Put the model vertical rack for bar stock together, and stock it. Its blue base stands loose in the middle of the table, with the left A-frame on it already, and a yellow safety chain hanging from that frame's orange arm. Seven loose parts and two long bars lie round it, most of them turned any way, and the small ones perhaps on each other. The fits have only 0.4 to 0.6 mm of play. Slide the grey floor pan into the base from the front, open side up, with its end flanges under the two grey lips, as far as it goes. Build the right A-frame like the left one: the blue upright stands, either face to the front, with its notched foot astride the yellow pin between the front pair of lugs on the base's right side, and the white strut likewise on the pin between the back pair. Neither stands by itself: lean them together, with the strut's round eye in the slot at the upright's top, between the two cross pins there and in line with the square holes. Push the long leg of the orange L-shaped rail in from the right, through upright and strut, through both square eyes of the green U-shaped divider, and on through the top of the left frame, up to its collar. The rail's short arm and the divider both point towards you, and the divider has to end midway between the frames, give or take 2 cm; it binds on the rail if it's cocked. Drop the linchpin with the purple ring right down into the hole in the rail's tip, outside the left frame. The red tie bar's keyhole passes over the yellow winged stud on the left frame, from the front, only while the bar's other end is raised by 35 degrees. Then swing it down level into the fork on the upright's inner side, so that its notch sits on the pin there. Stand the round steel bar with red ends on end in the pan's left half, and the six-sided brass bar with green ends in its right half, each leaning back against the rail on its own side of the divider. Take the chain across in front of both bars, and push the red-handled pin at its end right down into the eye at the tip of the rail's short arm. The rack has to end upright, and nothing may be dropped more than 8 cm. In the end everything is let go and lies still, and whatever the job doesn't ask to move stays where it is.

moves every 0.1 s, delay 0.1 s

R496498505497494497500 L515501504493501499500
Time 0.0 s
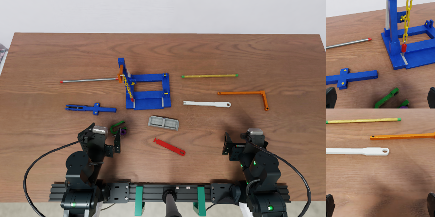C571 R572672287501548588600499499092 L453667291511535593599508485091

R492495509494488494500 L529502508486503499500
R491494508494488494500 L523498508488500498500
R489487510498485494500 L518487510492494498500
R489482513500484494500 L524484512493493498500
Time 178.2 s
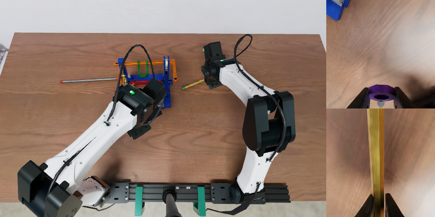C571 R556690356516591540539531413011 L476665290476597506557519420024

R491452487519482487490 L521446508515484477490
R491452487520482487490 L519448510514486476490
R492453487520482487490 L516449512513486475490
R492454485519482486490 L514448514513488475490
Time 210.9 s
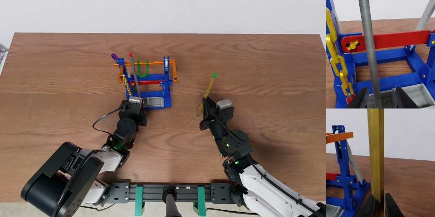C571 R539653314468506595595506531011 L479677320519528594598498481027

L494526475493520505500
L489517483496513503500
L482514487497509502500
L486515486496508502500
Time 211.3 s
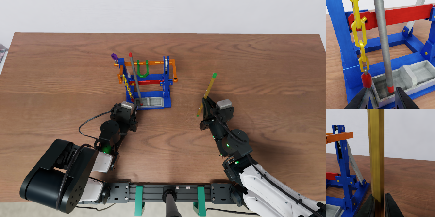C571 R539653314468506595595506531011 L472682317529531590595499469027

L495514490496507502500
L502512494497507502500
L504511497498505502500
L503507501499504502500
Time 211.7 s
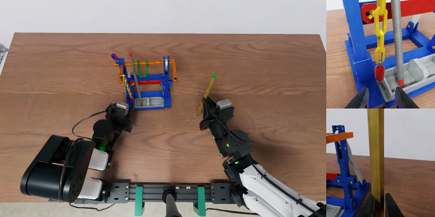C571 R539653314468506595595506531011 L469684317532533589594498467027

L503504504500503502500
L502503504500503502500
L502504503
L502504502
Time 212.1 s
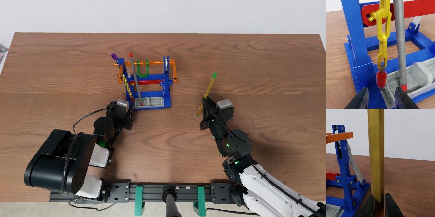C571 R539653314468506595595506531011 L469684320532532589594499467027

L502505499
L502507496499502502500
L502507495498502502500
L502507494498502502500
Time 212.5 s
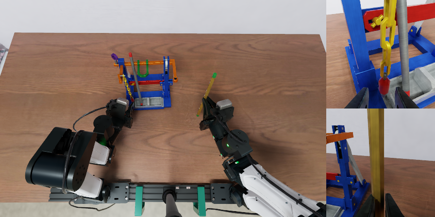C571 R539653314468506595595506531011 L469684321532531589594499466027

L502506494498502502500
L502506494498502502500
L502506494498502501500
L502505495
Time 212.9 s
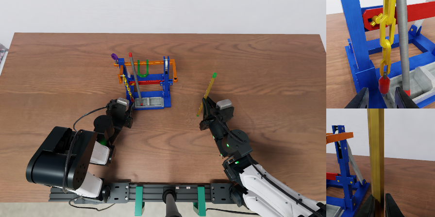C571 R539653314468506595595506531011 L469684321532531589594500466027

L502505495
L501505495
L501504496
L501503497
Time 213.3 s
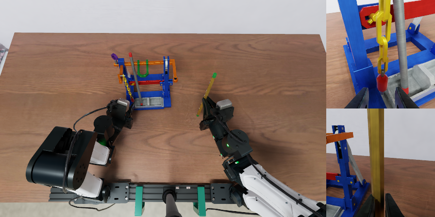C571 R539653314468506595595506531011 L469684321533532589594500465027

L500502498
L500502499
hold
hold
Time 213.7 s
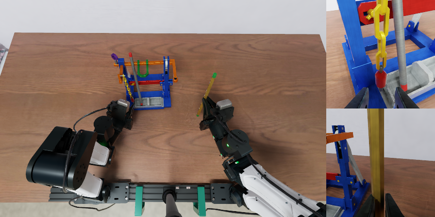C571 R539653314468506595595506531011 L470685320534533588594499465027

hold
hold
R485497498500497500490 L502500504
R470495496500495500490 L504502508
R459491494500493500490 L505502512
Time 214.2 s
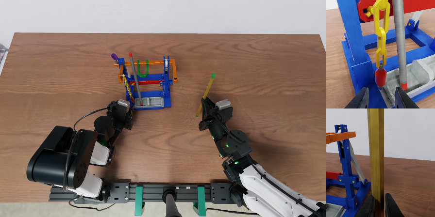C571 R536654313466506594594505534011 L470686320533534588594499465027

R468489498501496501490 L504497515
R470490503501501501490 L505493517504500500500
R467494507500505500490 L505493518504499500500
R462494509500507500490 L505494518504499500500
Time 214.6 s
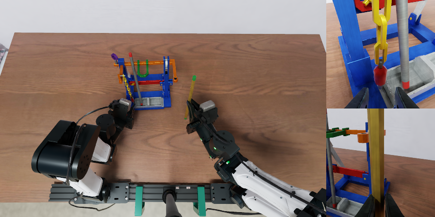C571 R523653311458508590591504542011 L470689322534536587593499464027

R476492508501508501490 L504494515504499500500
R479493513502511501490 L502493512504498500500
R476495517502514501490 L501491510504498500500
R467498520501516501490 L501491510504498500500
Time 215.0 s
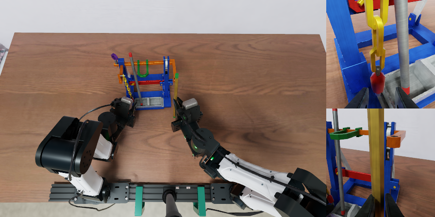C571 R511653313462509592593503538011 L472690323535536586593499463027

R478498514501514501490 L500491510504498500500
R481499515502515502490 L500491510504498500500
R480502517502516502490 L500493508503498500500
R476505518502515502490 L500496504
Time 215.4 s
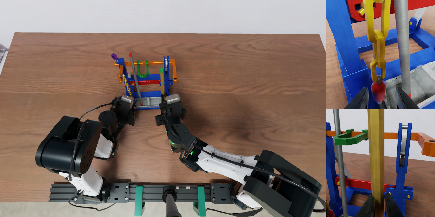C571 R502654317471509595596501529011 L472688325534534587593499464027

R486505520501512502490 L500498502
R497503521501509502490 L500498501
R502501521501507502490
R504502520500506502490
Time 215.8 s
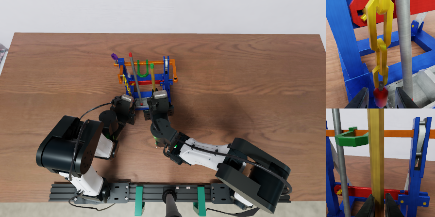C571 R494657323480508598598501520011 L472688326533533588594500465027

R504502518500505502490
R503502514500503502490
R503504512
R502504512499501501490
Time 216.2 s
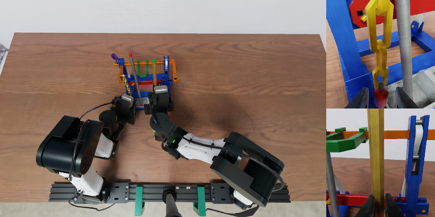C571 R495658328484508598599502516011 L472688326533533588594500465027

R501502512
R500501511
R499502509
R498503506
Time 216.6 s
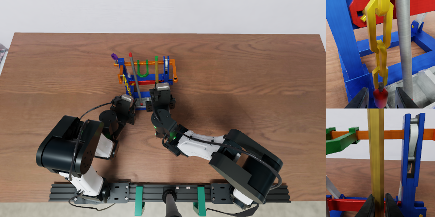C571 R497658331486508599599502514011 L472688326533533588594500465027

R498502504
R498500504
R498500504
R498500504
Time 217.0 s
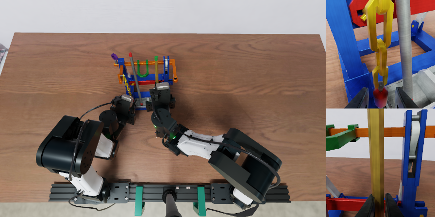C571 R497659331485508599599502515011 L472688326533533588594500465027

R499500503
hold
hold
hold
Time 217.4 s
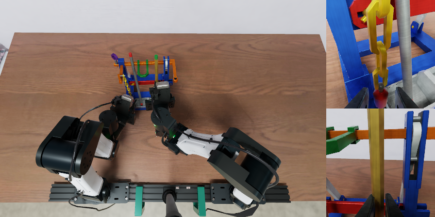C571 R496659332485508599599503515011 L472687326533533588594500465027

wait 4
R500504504495500500490 L499500500500500500473
R499508507491500500490 L499500500500501500473
R499503506493500502490 L499500500500500500489
R498495505496500505490 L500500500500500500489
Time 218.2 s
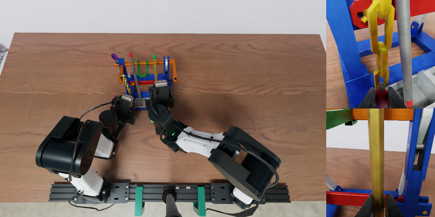C571 R496664333486517597599499515011 L472687326533533588594500465012

R498494504497500505490 L500500500500500500489
R499495504497500504490
R499495504499500504490
R499498504500500504490
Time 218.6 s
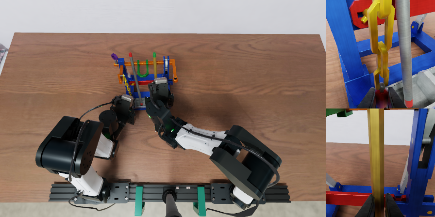C571 R496665335485523596599502515011 L472687326533533588594500465012

R500500503
R500500503
hold
hold
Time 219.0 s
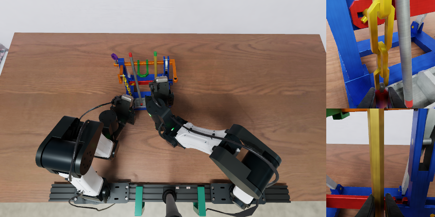C571 R496665336485523596599504515011 L472687326533533588594500465012

hold
hold
hold
hold
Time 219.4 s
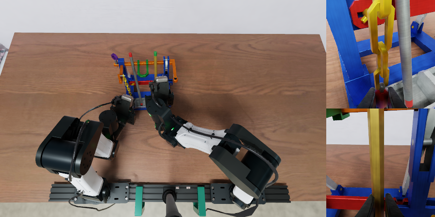C571 R495665336484522596599504515011 L472687326533533588594500465012

R499500498499500500517 L501490495
R498500497499499500517 L503479490
R498499497500499500513 L507468484500498499490
R499502496 L513457481502497498490
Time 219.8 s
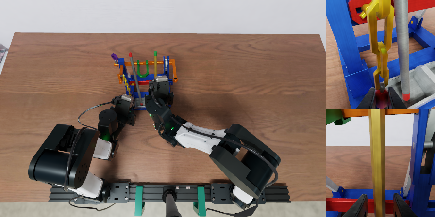C571 R495665336484522596599506515026 L472687323533539586594499465012

R499502496 L510461489505496498490
R502500490 L507472493501494498490
R505497484 L508479496497493499490
R508495480 L513468499500493498490
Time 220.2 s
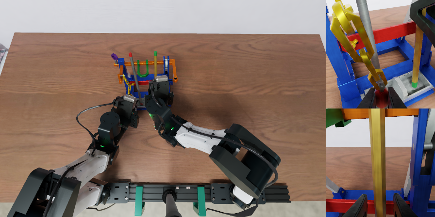C571 R495664336484521596599506515026 L477675318533538586594498465012

R514492468499498498500 L515453504503492497490
R518491458498497497500 L513454502501491498490
R517494463498497497500 L508465501501492498490
R525492472498494497500 L508466503501492498490
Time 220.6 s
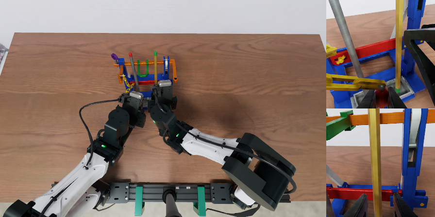C571 R498660329481521596598507518026 L483664317530540587595497468012

R535494479498490495500 L510469503499492498490
R537495481497487494500 L512468504499493498490
R537493483499483494500 L514465507500492498490
R534495480500479493500 L515467509498492499490
